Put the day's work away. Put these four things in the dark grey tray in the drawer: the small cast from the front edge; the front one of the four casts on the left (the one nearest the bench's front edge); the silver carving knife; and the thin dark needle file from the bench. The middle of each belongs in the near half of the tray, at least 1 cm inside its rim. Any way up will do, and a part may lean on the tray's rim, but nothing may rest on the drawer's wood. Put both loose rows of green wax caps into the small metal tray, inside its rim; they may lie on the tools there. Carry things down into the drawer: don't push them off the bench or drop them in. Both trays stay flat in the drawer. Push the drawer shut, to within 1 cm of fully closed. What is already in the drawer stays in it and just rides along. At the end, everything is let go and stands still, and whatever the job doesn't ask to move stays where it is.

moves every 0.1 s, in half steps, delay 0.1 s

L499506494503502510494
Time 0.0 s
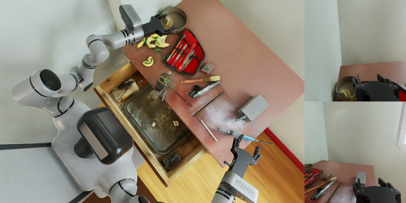C578 R591668249559526576580497440064e509686181 L520669374582527550551501414065e423686316

L495512489507504521494
L494512485511506528500
L492516485512508532500e496464564
L492516485514510534500e497456570
L487516488514510534500
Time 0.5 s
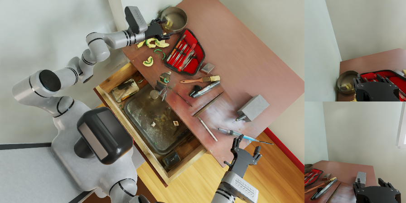C578 R591668249559526576580497440064e509686181 L518674370577542548545517412059e424682324

L488514484510512534500
L490516483510514534500
L488516486510516534500
L486518486508516533500
L486516486508518533500
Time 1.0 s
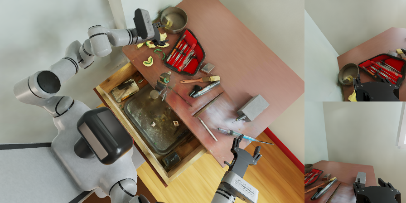C578 R591668249559526576580497440064e509686181 L514679366566562543523537410059e429670337

L486516484506520531500
L484516486504520531500
L484518486504520531500
L484516486504520531500
L482518486502522531500
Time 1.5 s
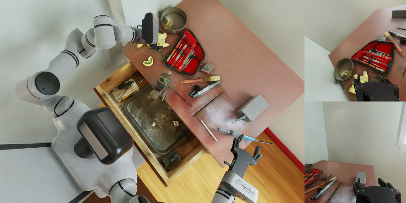C578 R591668249559526576580497440064e509686181 L511684362555576535497543410059e433661342

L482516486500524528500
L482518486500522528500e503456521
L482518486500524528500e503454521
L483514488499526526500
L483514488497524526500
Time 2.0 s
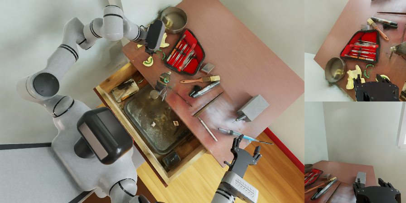C578 R591668249559526576580497440064e509686181 L506690357539589525466539414059e436651346

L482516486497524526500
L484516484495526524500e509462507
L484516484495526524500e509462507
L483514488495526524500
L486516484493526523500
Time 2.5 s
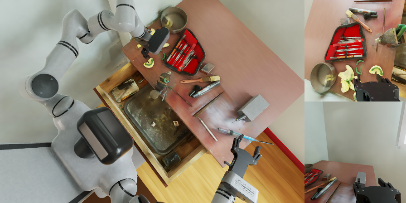C578 R591668249559526576580497440064e509686181 L501695353522597513439524425059e439643348

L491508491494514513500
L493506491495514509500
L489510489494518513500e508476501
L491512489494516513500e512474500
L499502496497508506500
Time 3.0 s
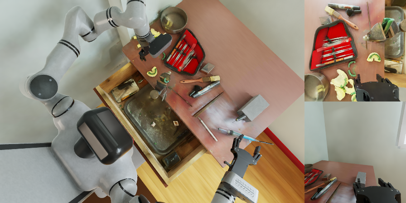C578 R591668249559526576580497440064e509686181 L498698350509599505424511435059e443639347

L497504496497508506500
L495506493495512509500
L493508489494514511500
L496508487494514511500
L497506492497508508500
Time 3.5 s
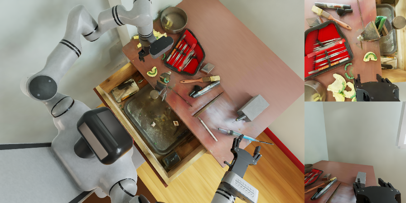C578 R591668249559526576580497440064e509686181 L496700349502600501418502443059e446637346

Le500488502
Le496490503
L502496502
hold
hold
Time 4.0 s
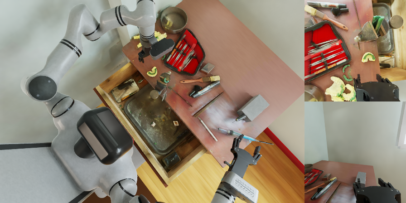C578 R591668249559526576580497440064e509686181 L496700348499600500416500445059e447635345

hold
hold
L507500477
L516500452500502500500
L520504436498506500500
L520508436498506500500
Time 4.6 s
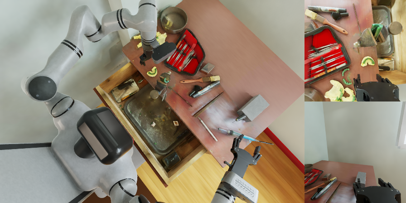C578 R591668249559526576580497440064e509686181 L498700342500600500416500445059e449636344

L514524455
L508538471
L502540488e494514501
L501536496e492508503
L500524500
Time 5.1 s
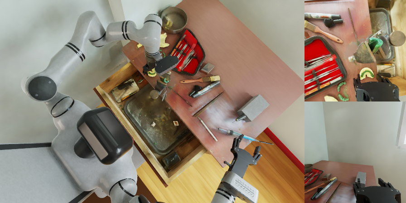C578 R591668249559526576580497440064e509686181 L501708334500600500415500447059e452639342

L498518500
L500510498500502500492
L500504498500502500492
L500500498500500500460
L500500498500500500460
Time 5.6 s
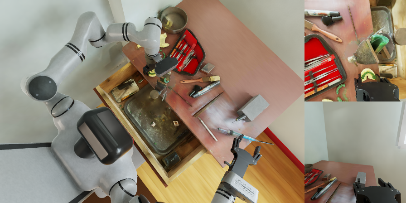C578 R591668249559526576580497440064e509686181 L501710334500600500415500447050e451640342

L500502498500500500460
L500502498500502500460
L500502500500500500460
L500482500
L500464498
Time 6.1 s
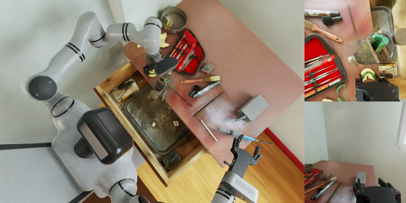C578 R591668249559526576580497440064e509686181 L501709334499600500415499447045e451639342

L500444500500500498460
L499436504500500498460
L501458504502500500460
L502486502
hold
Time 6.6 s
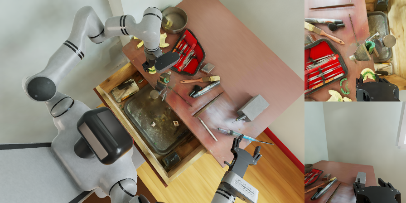C578 R591668249559526576580497440064e509686181 L501699334500600500415500447045e452634343

hold
hold
L481502479
L461504457
L454514448500504500490
L456524448
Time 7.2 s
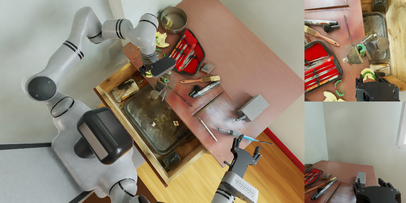C578 R591668249559526576580497440064e509686181 L495700327500600501415501447045e450637343

L460526448e478508511
L464534451e483506510
L469538456
L470542454
L476548454498502498490
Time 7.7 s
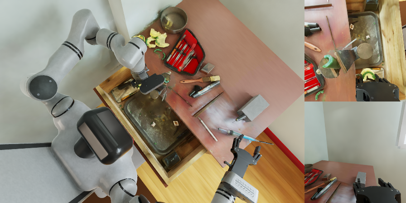C578 R591668249559526576580497440064e509686181 L487708316500600501415501448045e447641344

L477554457498504500490
L479554461
L483558463
L484562466
L486562466
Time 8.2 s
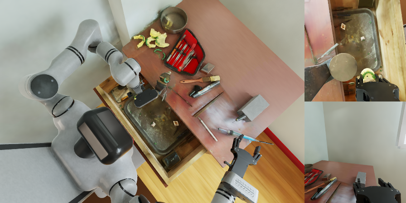C578 R591668249559526576580497440064e509686181 L481722306500600501414501449045e446651342

L490564470498502500490
L491566475
L492560481
L496538487
L499532494
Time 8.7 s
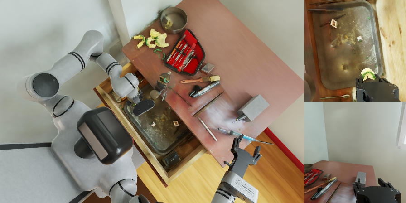C578 R591668249559526576580497440064e509686181 L479737300500600501413500450045e444660338

L500534498500502500490
L498534498
L501526496
L500522498
L500518498
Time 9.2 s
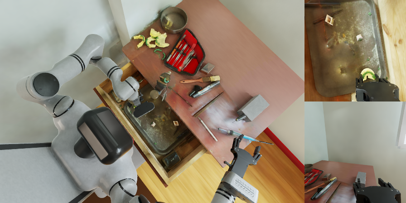C578 R591668249559526576580497440064e509686181 L479745299500600501413500451045e442664336

L498516498
L500514498
L500514500
L500514500
L498508500498500500514
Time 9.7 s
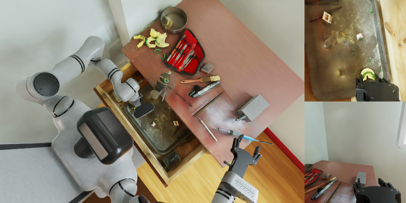C578 R591668249559526576580497440064e509686181 L479748299500600501413500451045e442665336

L500504500498500500513
L500502500500500500511
hold
hold
hold
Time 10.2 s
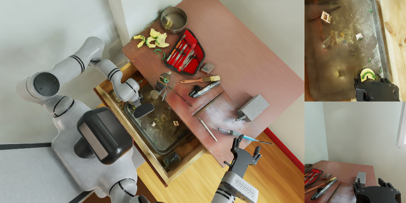C578 R591668249559526576580497440064e509686181 L479749299500600500413500451056e441666336

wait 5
L500470502500498500500
L500442502500494500500
L501438504502482500500
L499446510502470500500
L496448516502466500500
L495448524504464501500
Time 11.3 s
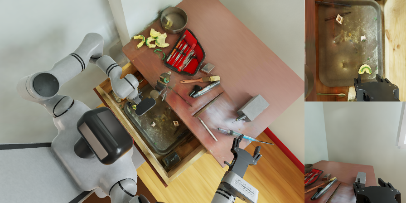C578 R591668249559526576580497440064e509686181 L478736300500600501423500436056e443662337

L494450529504464501500
L494450533502464500500
L493452541502464500500
L492454545502464498500
L493456552504464499477
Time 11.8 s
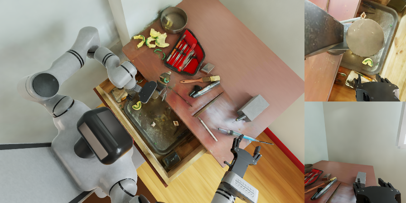C578 R591668249559526576580497440064e509686181 L477722310499600503453502412056e441656342

L491458555502464500477e478450533
L492458561502464500484e471442537
L497458568504462499500
L499464568502464498500
L497468568502464500500
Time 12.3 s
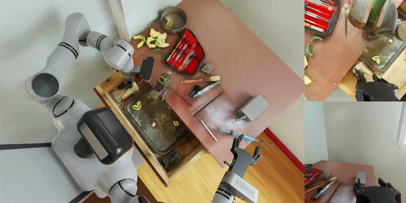C578 R591668249559526576580497440064e509686181 L476713323499600504481504402033e436647348

L494480546502476500500e478462515
L498482544502478500500e478460515
L502474559502472498500
L504480549502476498500
L504484547500476498500
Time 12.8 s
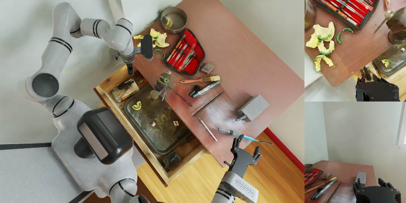C578 R591668249559526576580497440064e509686181 L476707337498600505506505400033e431639351

L504482559500470500500
L504486549502478500500
L510488548502478498500
L514486560500472498500e502474502
L511488552500478498500e502474502
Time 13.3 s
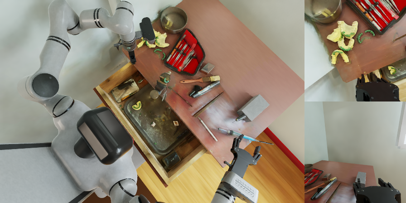C578 R591668249559526576580497440064e509686181 L477704350497600505529506404033e430636352

L514490548502478498500
L518492551500476498500
L518492549500478498500
L511496524500488500500
L512500518500492500500
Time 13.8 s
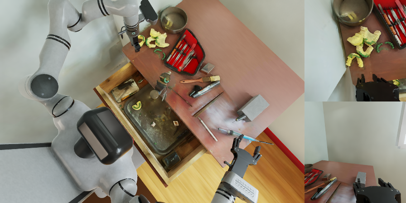C578 R591668249559526576580497440064e509686181 L480702363497600505548506413033e432631352

L515500522500490498500
L515500524502488498500
L512500518500492500500
L510500513500494500500
L508500513500494498500
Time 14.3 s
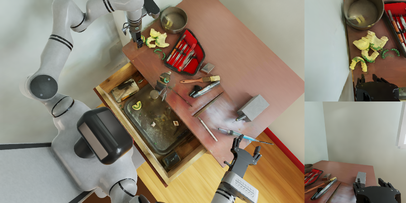C578 R591668249559526576580497440064e509686181 L482702368496600505556506417033e436630350

L509500511500496498500
L508500513500494500500
L511500511
L507500505
L504498501
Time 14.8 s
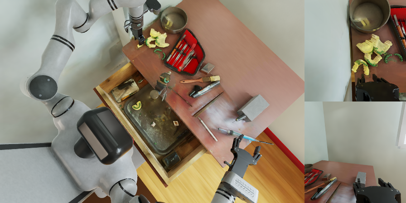C578 R591668249559526576580497440064e509686181 L484702372496600504560506420033e439630350

hold
hold
L502520498500498500500
L504540497
L500546498
L500540500
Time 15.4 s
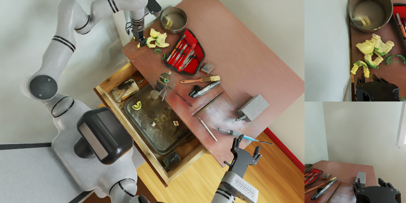C578 R591668249559526576580497440064e509686181 L485708371496600505561506421033e439632349

L498528500
L498520500
L500514500500500500490
L500510500500500500490
L498506500500500500470
